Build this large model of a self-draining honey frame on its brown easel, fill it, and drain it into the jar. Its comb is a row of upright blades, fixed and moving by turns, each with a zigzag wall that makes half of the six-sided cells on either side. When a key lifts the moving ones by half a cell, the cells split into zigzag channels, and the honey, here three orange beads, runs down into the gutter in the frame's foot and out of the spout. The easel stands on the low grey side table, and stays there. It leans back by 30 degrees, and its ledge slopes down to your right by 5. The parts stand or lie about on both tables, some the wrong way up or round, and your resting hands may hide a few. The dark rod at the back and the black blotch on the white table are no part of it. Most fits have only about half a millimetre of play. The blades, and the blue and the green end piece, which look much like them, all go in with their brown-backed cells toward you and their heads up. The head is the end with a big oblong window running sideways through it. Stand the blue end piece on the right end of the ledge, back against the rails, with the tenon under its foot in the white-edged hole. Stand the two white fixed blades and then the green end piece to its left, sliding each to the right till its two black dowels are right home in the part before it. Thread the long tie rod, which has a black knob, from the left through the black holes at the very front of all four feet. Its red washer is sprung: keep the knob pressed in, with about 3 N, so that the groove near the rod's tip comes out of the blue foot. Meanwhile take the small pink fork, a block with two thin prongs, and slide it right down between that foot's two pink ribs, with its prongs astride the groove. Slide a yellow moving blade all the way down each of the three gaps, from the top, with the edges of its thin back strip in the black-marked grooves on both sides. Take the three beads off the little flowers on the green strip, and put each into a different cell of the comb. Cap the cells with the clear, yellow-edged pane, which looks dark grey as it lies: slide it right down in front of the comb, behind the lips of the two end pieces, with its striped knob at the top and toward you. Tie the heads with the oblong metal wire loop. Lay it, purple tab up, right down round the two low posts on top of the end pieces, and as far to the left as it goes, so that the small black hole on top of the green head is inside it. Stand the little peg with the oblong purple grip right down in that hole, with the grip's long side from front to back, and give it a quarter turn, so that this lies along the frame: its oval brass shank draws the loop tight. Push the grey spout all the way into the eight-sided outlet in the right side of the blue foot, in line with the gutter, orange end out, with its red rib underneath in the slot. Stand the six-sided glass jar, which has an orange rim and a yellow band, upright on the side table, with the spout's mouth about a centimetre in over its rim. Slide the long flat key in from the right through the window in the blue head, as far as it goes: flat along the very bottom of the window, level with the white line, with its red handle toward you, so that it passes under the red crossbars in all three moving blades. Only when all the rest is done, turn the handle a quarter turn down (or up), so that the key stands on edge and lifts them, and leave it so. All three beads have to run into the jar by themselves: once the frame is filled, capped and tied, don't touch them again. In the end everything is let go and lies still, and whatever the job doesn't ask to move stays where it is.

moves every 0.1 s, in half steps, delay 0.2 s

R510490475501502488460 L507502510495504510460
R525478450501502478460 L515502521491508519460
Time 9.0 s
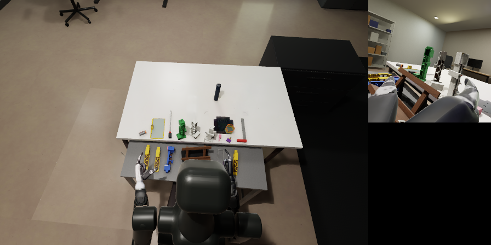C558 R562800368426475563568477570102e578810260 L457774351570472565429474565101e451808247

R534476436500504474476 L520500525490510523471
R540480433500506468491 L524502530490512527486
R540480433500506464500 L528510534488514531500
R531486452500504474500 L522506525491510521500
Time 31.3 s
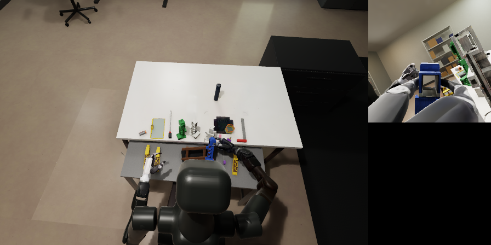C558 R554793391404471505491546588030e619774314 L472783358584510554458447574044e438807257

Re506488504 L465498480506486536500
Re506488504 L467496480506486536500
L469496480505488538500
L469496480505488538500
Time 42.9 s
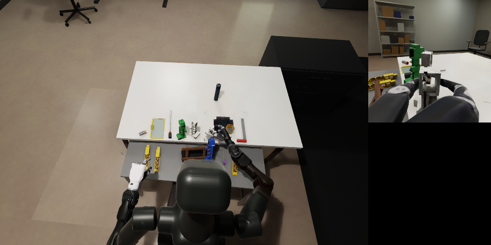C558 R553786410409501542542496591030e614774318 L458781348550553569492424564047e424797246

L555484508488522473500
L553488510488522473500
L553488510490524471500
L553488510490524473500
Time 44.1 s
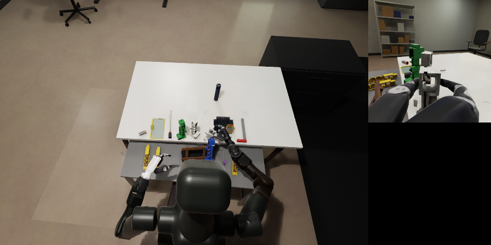C558 R553786410409501542542496591030e614774318 L489776352596520520493449586050e431804267

L559486508496530474500
L559486510496530474500
L559486512496528474500
L559486510496528474500
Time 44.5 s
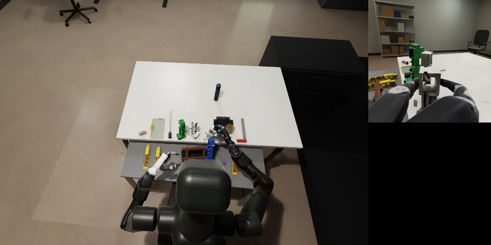C558 R553786410409501542542496591030e614774318 L500774353600502499502452588050e437807276

L555486508498526476500
L541488507499518484500
L534490504499512490500
L530490498499510492500e539508513
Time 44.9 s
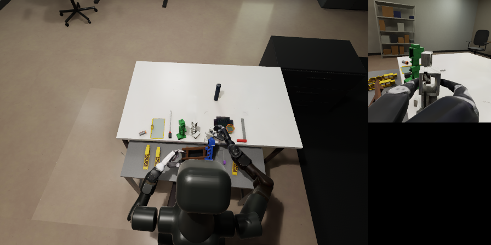C558 R553786410409501542542496591030e614774318 L509772354598487484509454588050e444808283

L528490498499510492500e541508509
L522490501499506492500
L518492503500504494500
L516494499500504494500
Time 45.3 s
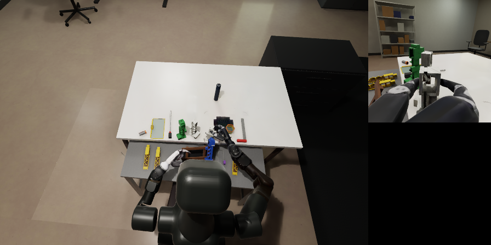C558 R553786410409501542542496591030e614774318 L514771354596484478512454588050e449809286

L518494499502506494500
L518494497500506494500
L514494499500504496500e528504502
L508496499e522504501
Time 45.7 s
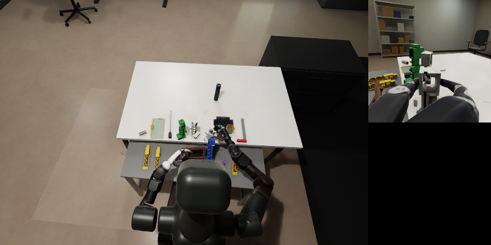C558 R553786410409501542542496591030e614774318 L517770354595481476512453587050e453810287

L504498502
hold
hold
hold
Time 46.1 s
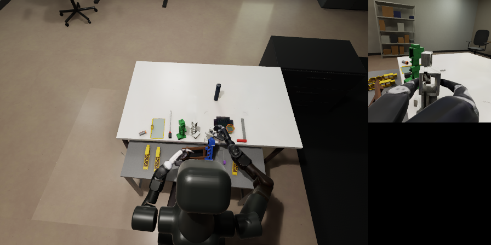C558 R553786410409501542542496591030e615774318 L518769353595479475513453587050e455810287

R502478502
R504454502500502502490
R536434492
R563424480
R592428472
R604430469
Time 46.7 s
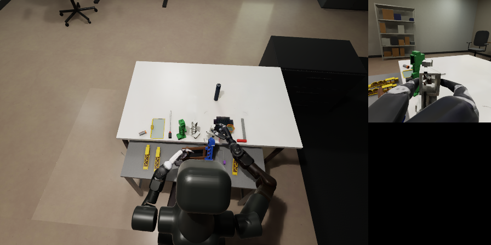C558 R557776408409499542542497591030e621770316 L518770353595479475513453587050e455810287

R610430466
R610432466
R610430466
R610428465
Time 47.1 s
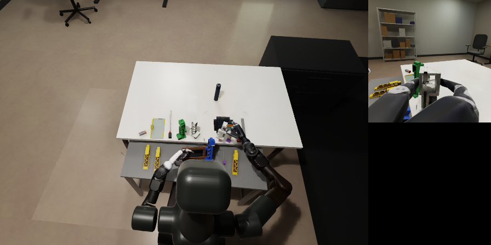C558 R574762402409498541541497591030e634759308 L518770353595479475513453587050e455810287

R610428465
R610430466
R573454481
R538480493e513470483
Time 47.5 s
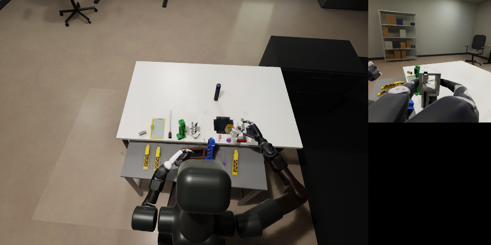C558 R593749395409499541541497591030e643749299 L518770353595479475513453587050e455810287

R508496497
hold
R500488500
R500490500
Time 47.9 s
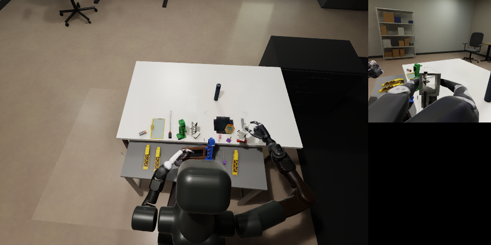C558 R598749394410501543543497590030e646744296 L518770353595479475513453587050e455810287

R500496500
hold
hold
hold
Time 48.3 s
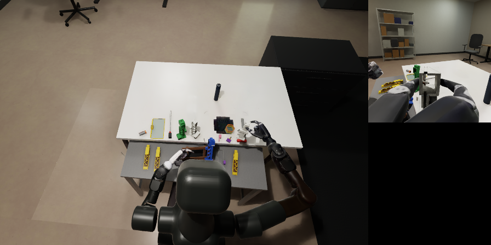C558 R598747395410500543543496590030e646744296 L518770353595479475513453587050e455810287

hold
R494502498498498502490e498502502
R482504493497496510490e496510502
R461510487493492520490e494524502
R442520478490486533490e490538503
R428530471485484543490e486552503
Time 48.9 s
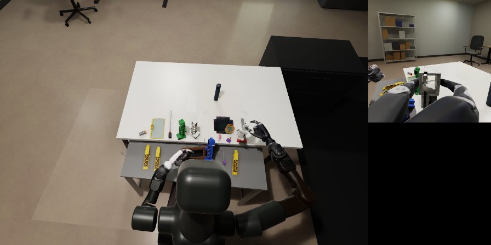C558 R595745394409494541541500591030e645746296 L518770353595479475513453587050e455810287

R419532463481482551490e482564499
R415530454478482560490e476576496
R416530450474482566490e471584490
R422530443469480572490e467590482
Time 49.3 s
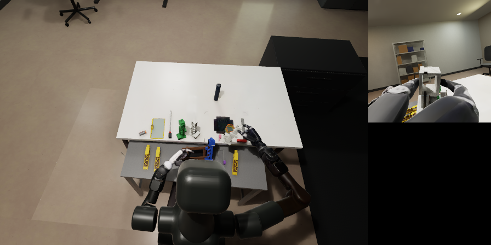C558 R581748387412466533527522594030e642756296 L518770353595479475513453587050e455810287

R430526441465482577490e462594474
R440524440461484581490e456596467
R448526439458484583490e451598457
R458526439455484581490e444596450
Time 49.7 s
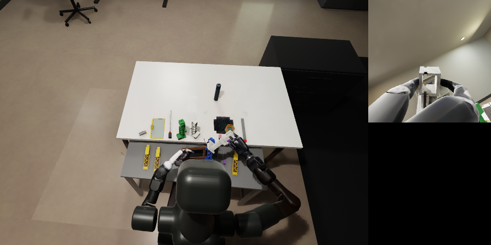C558 R569750377436432536496550587030e636771291 L518770353595479475513453587050e455810287

R466526438455484581490e442592442
R472526440455486579490e438586436
R476526441455486575490e433578432
R480522441457486573490e433570430
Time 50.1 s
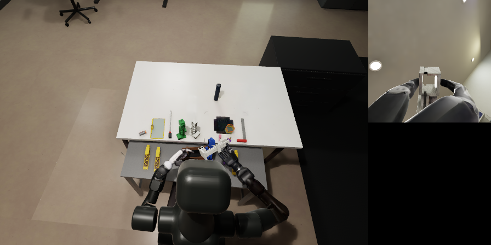C558 R563753366474421555456561566030e627786282 L518770353595479475513453587050e455810287

R480520443461486569490e433560430
R482516445464486563490e433552432
R485512449468486556490e435544434
R485508453473488548490e442534440
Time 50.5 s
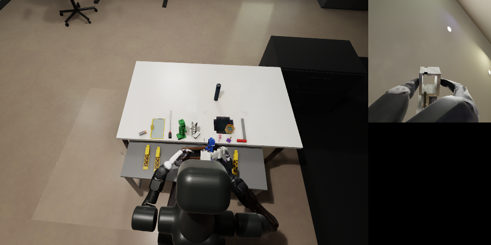C558 R560756356502435576424548543030e616797271 L518770353595479475513453587050e455810287

R487506459479490542490e448526447
R490502465484492533490e457520457
R494500474488496525490e466514466
R495500484493498517490e477508480
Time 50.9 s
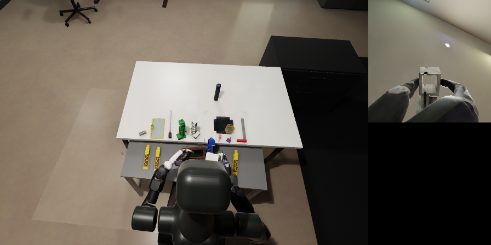C558 R557757348512449586410530530030e607803262 L518770353595479475513453587050e455810287

R497498490499498508490e487504489
R500500496
hold
hold
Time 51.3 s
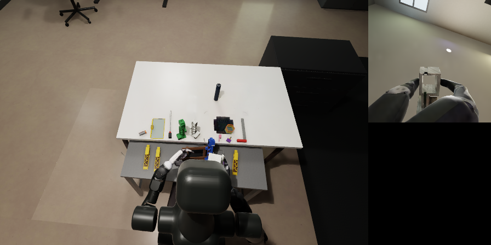C558 R557757347514453587407525528030e604804259 L518770353595479475513453587050e455810287

hold
hold
hold
hold
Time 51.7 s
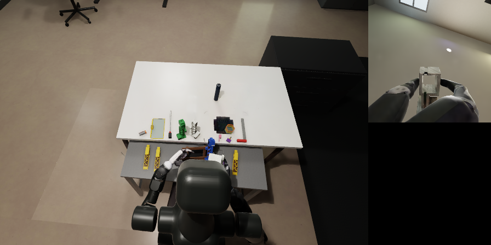C558 R557757346514453587407525528030e604804258 L518770353595479475513453587050e455810287

hold
R477512514500504500490
R454526529498508500490
R440532536498508504490
R448536534500504506490e404526504
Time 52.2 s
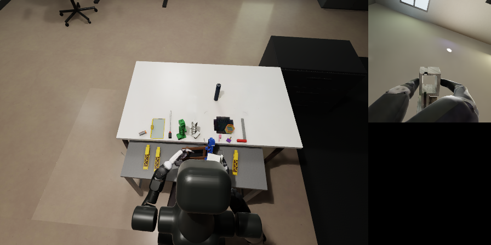C558 R553761348515454588408527530030e599806259 L518770353595479475513453587050e455810287

R452544529e417520494
R454554527498502506490
R458560525498500502490
R462562525
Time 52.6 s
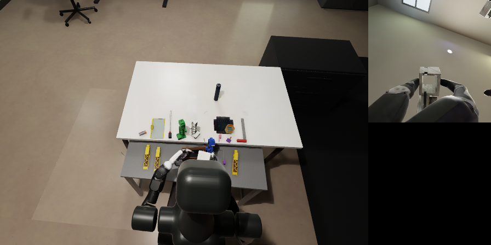C558 R543769354517453587408524532030e586809260 L518770353595479475513453587050e455810287

R467558522500498500490
R477536514
R485528511500498498490
R485526509
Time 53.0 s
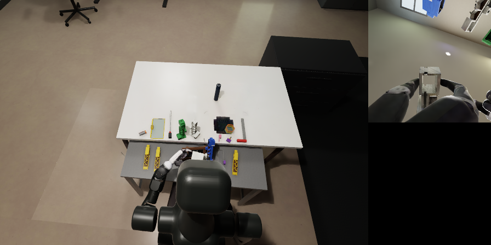C558 R537781358517455588408525530030e582810261 L518770353595479475513453587050e455810287

R485528509
R486522507500498500490e511498517
R490516507e517498519
R494514506502498496490
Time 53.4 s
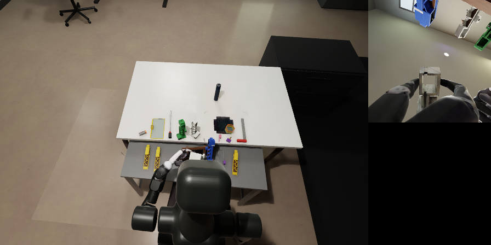C558 R535786359516455588408524530030e581810262 L518770353595479475513453587050e455810287

R499514508
R494512504
R494510504502498500490
R494510504e519496521
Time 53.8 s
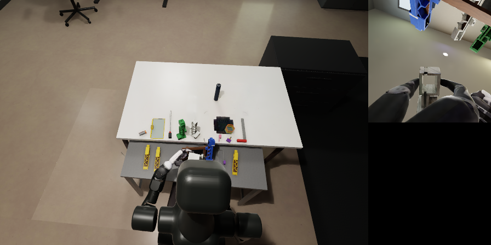C558 R534789360515455588408525529030e583810264 L518770353595479475513453587050e455810287

R496506502e521496519
R502502504
R506500506
R502498504
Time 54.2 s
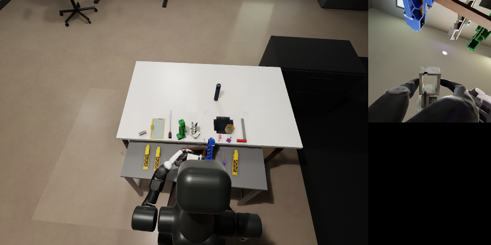C558 R532790360514454588407525528030e584810266 L518770353595479475513453587051e455810287

R502498502
hold
hold
hold
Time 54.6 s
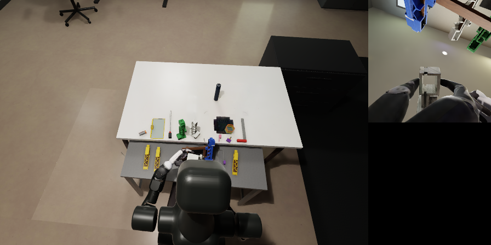C558 R532790360514454588407525528030e585810267 L518770353595479475513453587051e456810287

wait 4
L510500499500502500500
L522500499
L518500497
L518498495500504500500
L518498497
L520498497e524502500
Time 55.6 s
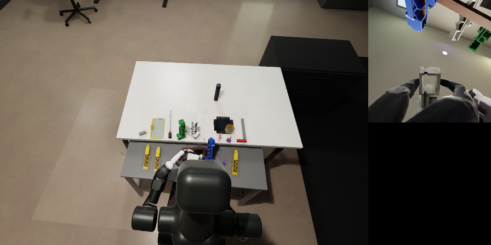C558 R533790360514454587407525528030e585810267 L520770353594479474514453587051e458811287

L512498497e524502496
L510496497
L512498495
L514496493
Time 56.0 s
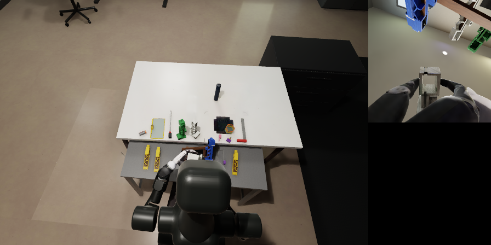C558 R533790360514454587407525528030e585810267 L524769353594480473515453587051e461811287

L512498495
L506498498
hold
L500500500500500500460
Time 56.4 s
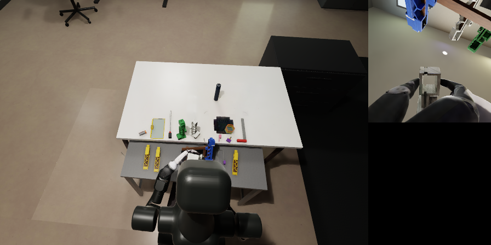C558 R533790360514454587407525528030e585810267 L525769352594480473515453587051e462811287

L500500500500500500460e510502497
L500500500500500500474e512502497
L500500500500500500482
L500500500498500500482
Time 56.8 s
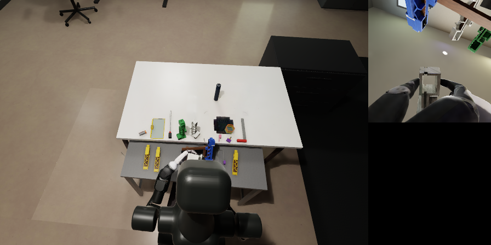C558 R533790360514453587407525528030e585810267 L525769352594480472515452587024e463811287

L500502500498500500482
hold
hold
hold
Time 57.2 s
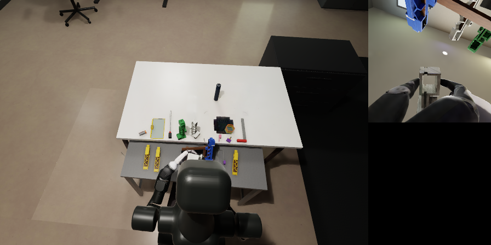C558 R533790360514454587407525528030e585810267 L525769352594480473515453587024e463811287

hold
R500500500500500500526
R500502500500500500526
R500500500500500500515
R500502500500500500505
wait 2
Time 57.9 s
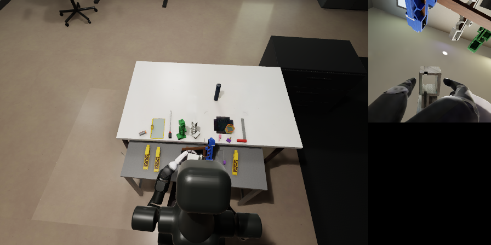C558 R533790360514454587407525528044e585810266 L525769352594480473515454587024e464811286

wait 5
R499506486
R498514470
R499518460502502494500
R503522454501506488500e522496466
R513508459507510480500e528494472
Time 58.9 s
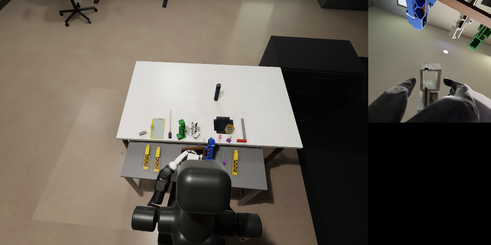C558 R532791357514452586408525529044e586810264 L525769352594480473515454587024e464811286

R522498468512512471500
R528492476514516469500
R527492478516516469500
R527494478516516469500
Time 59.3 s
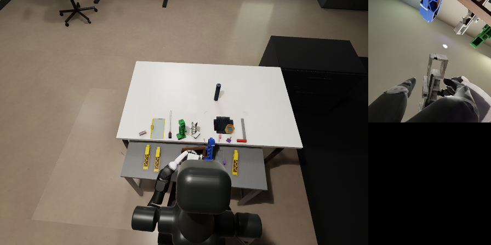C558 R534790350511442581416538539044e589809259 L525769352594480473515454587024e464811286

R527494480514516469500
R527494480514516469500
R525494482516516469500
R525496482516516469500
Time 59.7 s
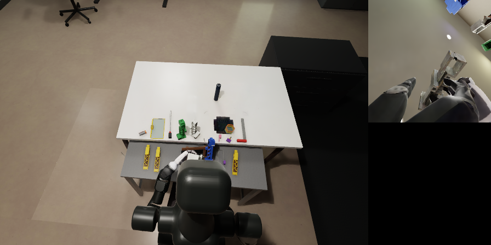C558 R538787346505430571431549553044e592808255 L525769352594480473515454587024e464811286

R525494484516516469500
R527494484516516469500
R527494484514516469500e502494470
R525496486514516467500e498494466
